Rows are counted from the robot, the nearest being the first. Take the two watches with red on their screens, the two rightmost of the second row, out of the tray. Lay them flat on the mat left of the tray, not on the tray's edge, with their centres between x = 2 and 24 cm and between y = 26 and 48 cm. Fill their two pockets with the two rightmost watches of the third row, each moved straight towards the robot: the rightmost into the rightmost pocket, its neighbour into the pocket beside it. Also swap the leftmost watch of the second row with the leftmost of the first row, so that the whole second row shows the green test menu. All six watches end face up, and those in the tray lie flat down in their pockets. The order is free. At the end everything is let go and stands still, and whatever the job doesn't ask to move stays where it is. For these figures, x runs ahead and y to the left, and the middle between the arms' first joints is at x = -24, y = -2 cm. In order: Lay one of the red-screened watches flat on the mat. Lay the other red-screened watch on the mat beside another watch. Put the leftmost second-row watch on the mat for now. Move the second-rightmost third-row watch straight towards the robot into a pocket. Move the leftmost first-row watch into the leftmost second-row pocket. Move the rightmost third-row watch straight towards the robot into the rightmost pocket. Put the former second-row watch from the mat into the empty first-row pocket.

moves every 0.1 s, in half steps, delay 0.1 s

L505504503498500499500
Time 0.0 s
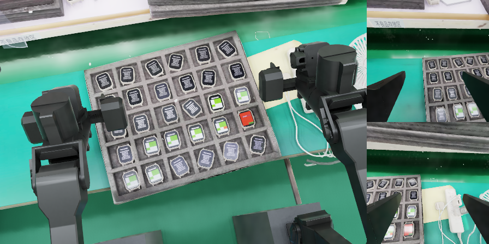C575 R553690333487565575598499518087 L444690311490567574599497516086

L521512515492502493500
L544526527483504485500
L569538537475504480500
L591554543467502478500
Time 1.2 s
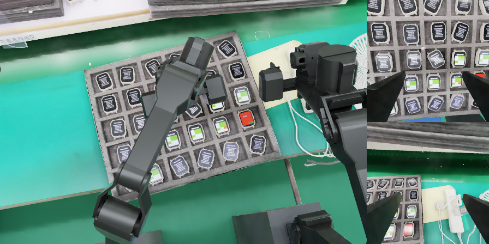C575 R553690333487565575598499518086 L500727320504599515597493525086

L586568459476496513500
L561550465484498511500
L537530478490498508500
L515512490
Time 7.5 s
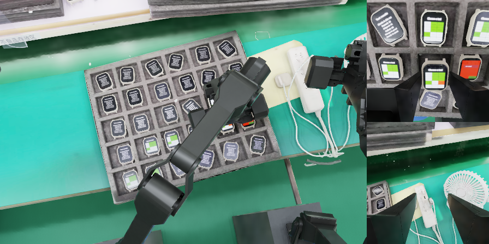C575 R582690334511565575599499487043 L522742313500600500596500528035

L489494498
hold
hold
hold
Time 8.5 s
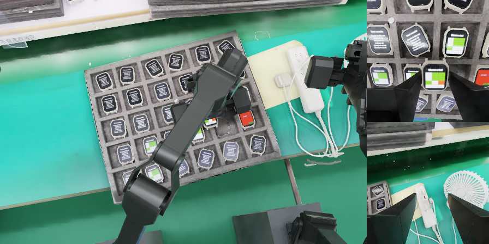C575 R582690334511565575599499487043 L509741316501600500596500528035

L336504531501502503490
L318506518501500503504
L308506500
L306508481501500503500
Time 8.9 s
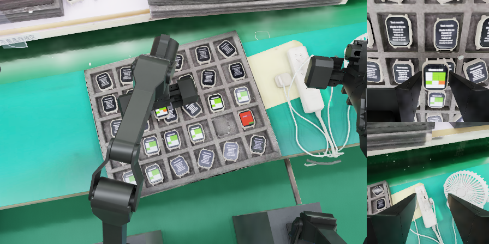C575 R582690334511565575599499487043 L476741321500600500596500528035

L315508462
L331508447500502504500
L352508439
L378508435
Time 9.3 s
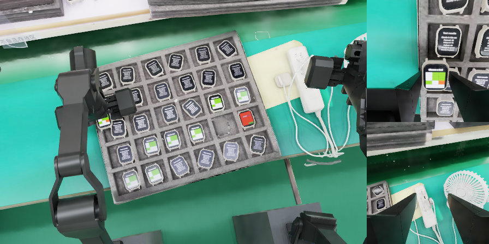C575 R582690334511565575599499487043 L441742313500600500596500528035

L404508439
L431508451
L462506470
L486502489
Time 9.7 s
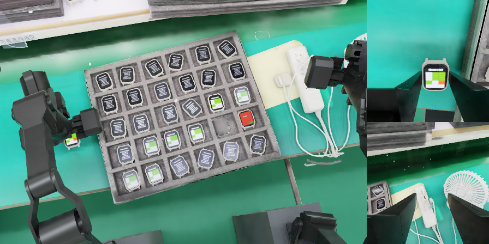C575 R582690334511565575599499487043 L423744302500600500596500528035

hold
hold
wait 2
L502508501
L502516501
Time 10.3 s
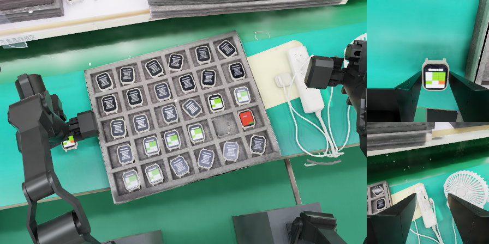C575 R582690334511565575599499487043 L422744302500600500596500528035

L501514498
L500514500
L500516500
L500516500
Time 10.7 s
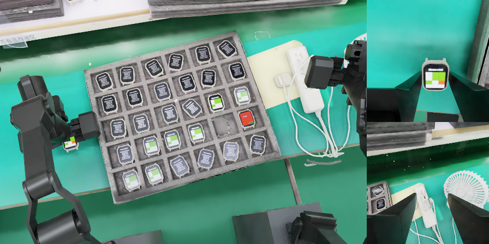C575 R582690334511565575599499487044 L422746302500600500596500528035

L501514498
L500510500
L499510497
L500510500
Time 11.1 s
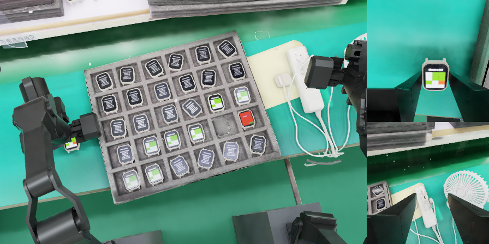C575 R582690334511565575599499487044 L422749302500600500596500528035

L500512500
L500510500
L500510500
L500510500
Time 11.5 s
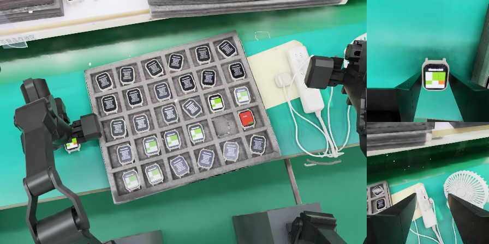C575 R582690334511565575599499487044 L422750302500600500596500528035

L500508500
L501508498
L501510498
L500510500
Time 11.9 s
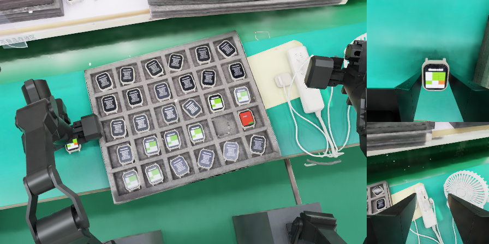C575 R582690334511565575599499487044 L422752302500600500596500528035

L500510500
L500510500
L501510498
L500506500
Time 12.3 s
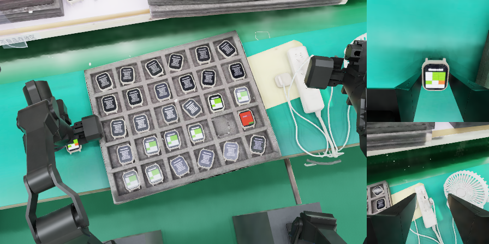C575 R582690334511565575599499487044 L422754302500600500596500528035

hold
hold
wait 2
L500500500499500502514
L500500500499500502511
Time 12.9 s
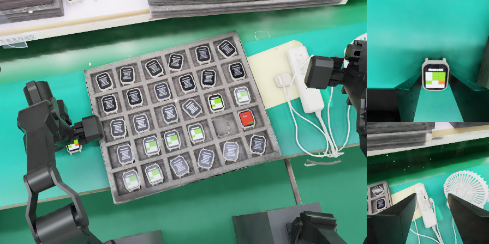C575 R581690334511565575599499487044 L422754302500600500596500528037

L500490500499500502506
L500480500
L501460498
L501446498
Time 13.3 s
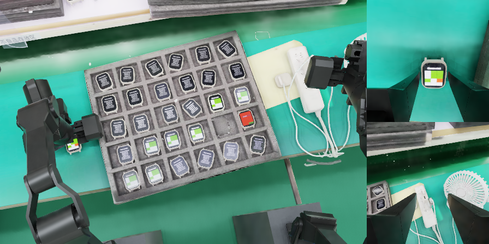C575 R581690334511565575599499487044 L422752302499600500596500528043

L518452501502500501500
L537464504
L529482502
L510494499
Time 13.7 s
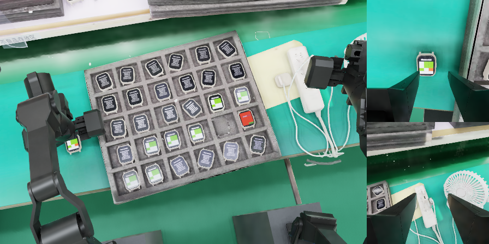C575 R581690334511565575599499487044 L426743302499600501596501528043

hold
hold
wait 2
L504500505502500501500
L518498520
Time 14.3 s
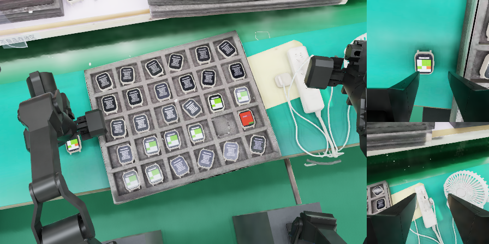C575 R581690334511565575599499487044 L427743302499600501596501528043

L539498540501500505500
L564496557502502508500
L589496570503502511500
L612496577504500512500
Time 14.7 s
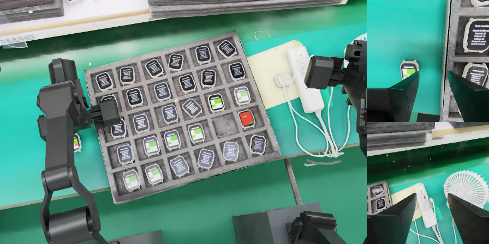C575 R582690334511565575599499487044 L436742311494600502596505527043

L635496577507498511500
L657498569512500512500
L680498558514500511500
L695500541518500509500
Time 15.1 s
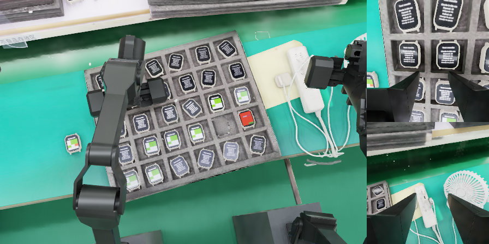C575 R581690334511565575599499487044 L464742326485598509596512527043

L703500520520500505500
L702502499520502502500
L696504478519502500500
L679504463520500498500
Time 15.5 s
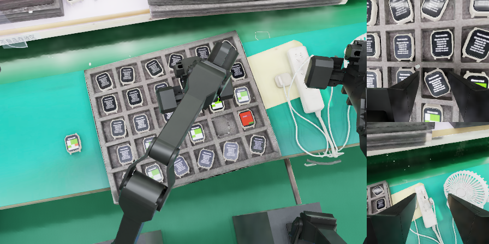C575 R581690334511565575599499487044 L504742329481595523595513527043

L655504456519500495500
L626506455515500495500
L591504462510502495500
L555502475507500497500
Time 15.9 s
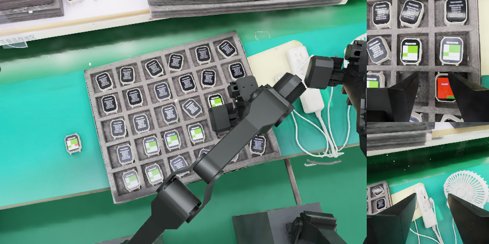C575 R581690334511565575599499487044 L534743320483592534596507527043

L520502491
hold
hold
hold
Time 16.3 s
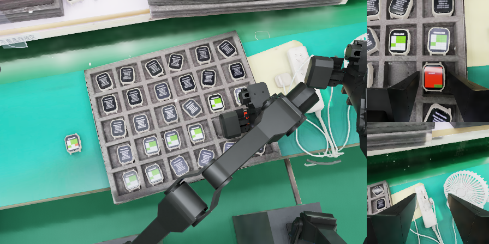C575 R581690334511565575599499487044 L538744318484592536596506527043

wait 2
L502504501
L502508501
L502514501
L503516499
L501520498
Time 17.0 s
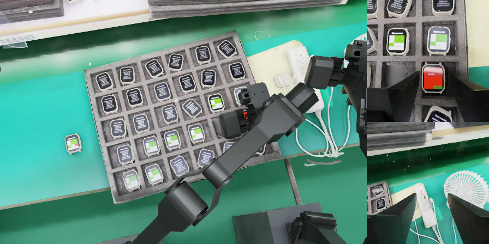C575 R581690334511565575599499487044 L538745319484592536596506527043

L500520500
L500512500
L498508499
L500508500
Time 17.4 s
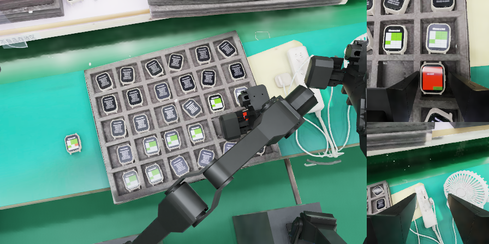C575 R581690334511565575599499487044 L538747318484591537596506527044

L506508501
L512506503
L510506503
L512506503
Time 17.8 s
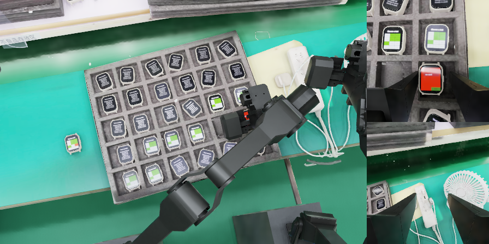C575 R581690334511565575599499487044 L539747319483591537596507527046

L512506503
L512504503
L507498500
L507494497
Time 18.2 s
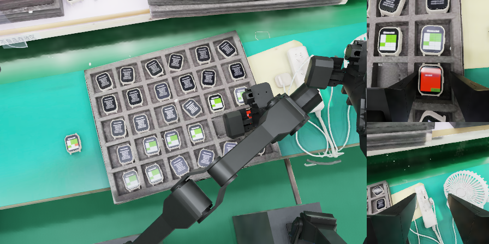C575 R581690334511565575599499487044 L541747320483591537596507528046

L499494497499500495500
L495496497500500493500
L495498497501500494500
L498502496501500494500
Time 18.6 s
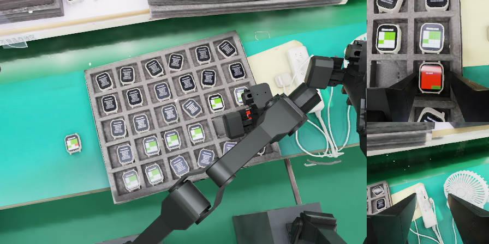C575 R581690334511565575599499487044 L541747319486592536596504528045

L502504497501500494500
L503506495501500494500
L501506498
L500506500
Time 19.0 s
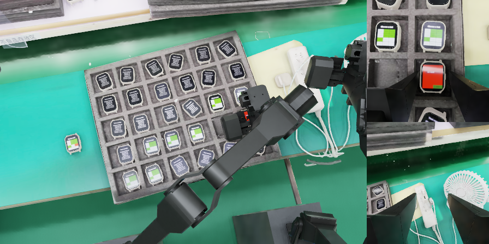C575 R581690334511565575599499487044 L541748318489592537596500528045

hold
hold
hold
hold
L501500498500500500483
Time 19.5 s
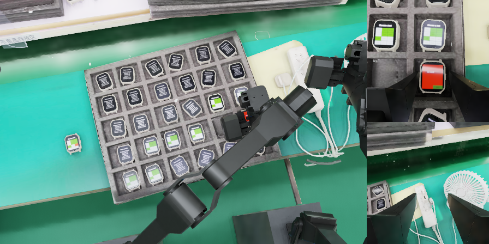C575 R581690334511565575599499487044 L541748318490592538596499528045

L501500498500500500483
L500500500500500500491
L500500500500500500493
L500500500500500500493
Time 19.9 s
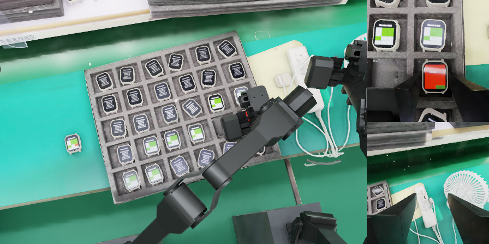C575 R581690334511565575599499487044 L541748318490592538596499528036

L500500500500500500493
L498492499
L498484499
L500474500
L502470501
L483468497
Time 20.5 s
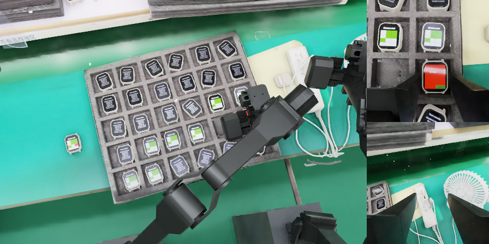C575 R581690334511565575599499487044 L541745318490592537596500528036

L465470493
L473484495
L491494499
hold
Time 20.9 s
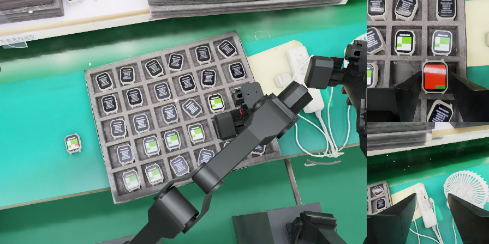C575 R581690334511565575599499487044 L536741317490592538596499528036

hold
hold
hold
L493500503
L476500513497500501490
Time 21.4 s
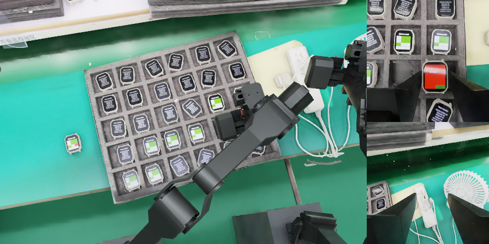C575 R581690334511565575599499487044 L536741317490592538596499528036

L451500527
L422498539495500501490
L398500545495498501504
L376500546495498501500
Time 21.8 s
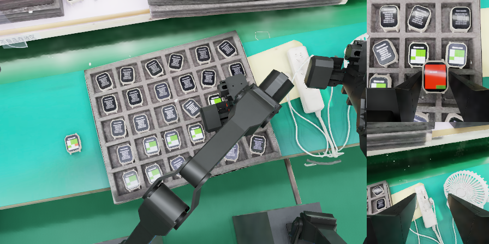C575 R581690334511565575599499487044 L525740323489593535596500528035

L356500541493498500500
L339500534494500499500
L326502521494500499500
L318504507
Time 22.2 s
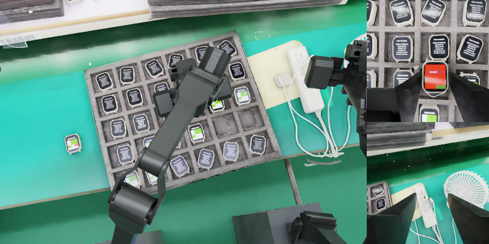C575 R581690334511565575599499487044 L495740330490595530595501530035

L315506488
L315508470498502499500
L323510453
L335510437503502499500
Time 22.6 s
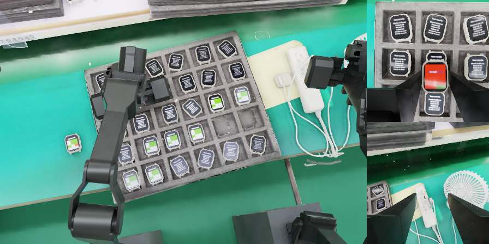C575 R581690334511565575599499487044 L458741327492596528595500530035

L349512425
L366512416506502501500
L384514413508502502500
L401516412507502504500
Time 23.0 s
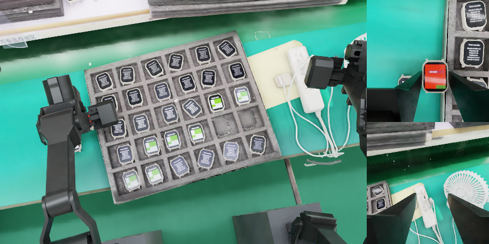C575 R581690334511565575599499487044 L429743312493595531596498529035

L420514416507502504500
L437514422506500506500
L451512430506500506500
L464508443504500505500
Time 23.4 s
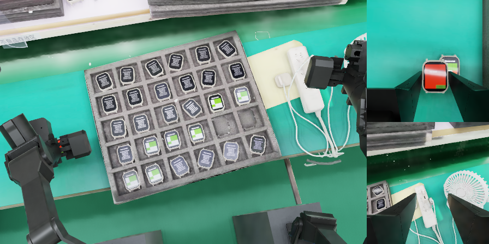C575 R581690334511565575599499487044 L414746295491593535596499529035

L477506460
L487504478501502503500
L496502491
hold
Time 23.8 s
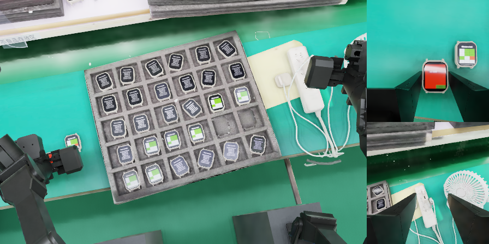C575 R581690334511565575599499487044 L410747288489592537596500528035

hold
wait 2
L500506500
L499510502
L500512500
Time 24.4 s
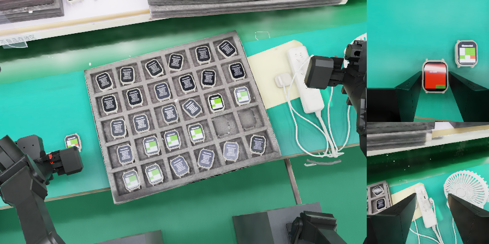C575 R581690334511565575599499487044 L410747288489592537596500528035

L500508500
L500508500
L500508500
L500510500
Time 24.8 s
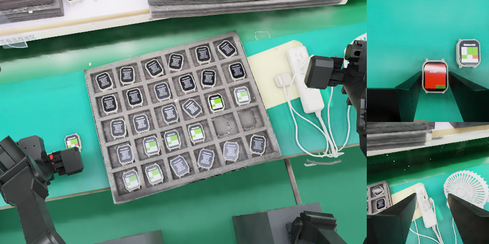C575 R581690334511565575599499487044 L410749288489592537596500528035

L500510500
L500510500
L500508500
L500508500
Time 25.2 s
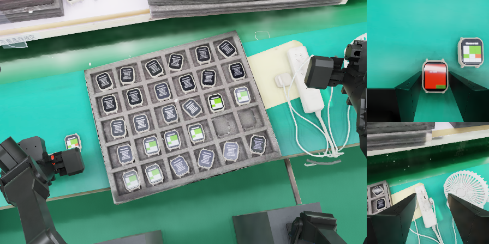C575 R581690334511565575599499487044 L410751288489592537596500528035

L500510500
L500510500
L500510500
L500510500
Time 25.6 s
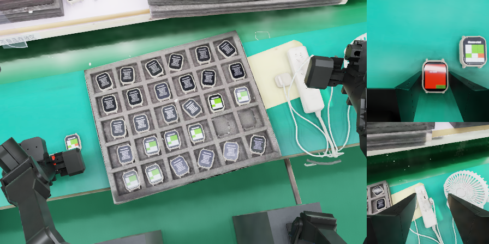C575 R581690334511565575599499487044 L410753288489592537596500528035

L500506500
hold
hold
hold
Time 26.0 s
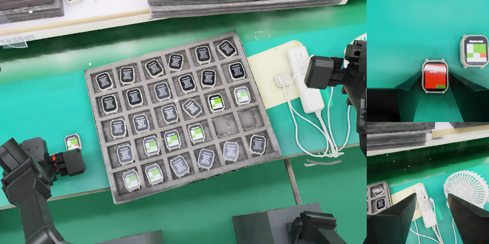C575 R581690334511565575599499487044 L410753288489592537596500528035

hold
L500500500500500500514
L500500500500500500511
L500490500500500500506
L500480500
L500462500
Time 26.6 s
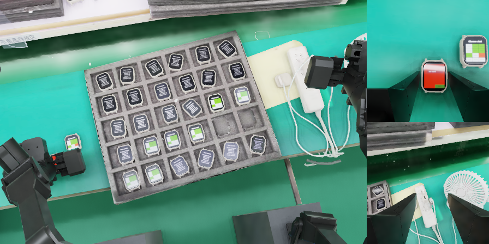C575 R581690334511565575599499487044 L410753288489592537596500528043

L500450500
L518454501497500498500
L536462503493500496500
L527480502
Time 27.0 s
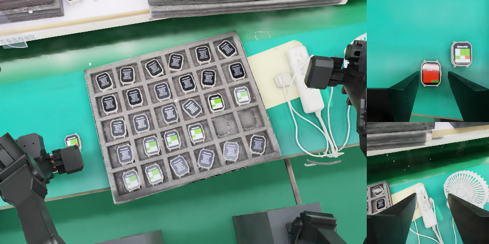C575 R581690334511565575599499487044 L412744289491593536596499527043

L509492501
hold
hold
hold
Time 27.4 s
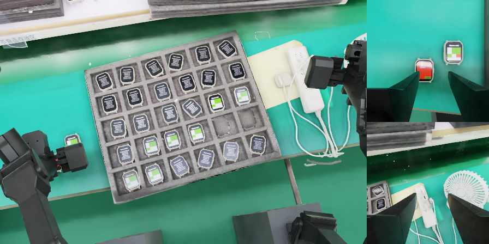C575 R581690334511565575599499487044 L415743289491594534596499528043

hold
L509500505499500497500
L537504516495500492500
L573506526488502486500
L603508530482502480500
L621508524475502480500
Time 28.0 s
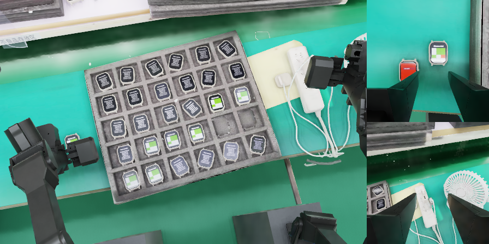C575 R581690334511565575599499487044 L424743292497596529596494527043

L632508514471502482500
L627506502470502489500
L613504491474502493500
L589500488479502496500
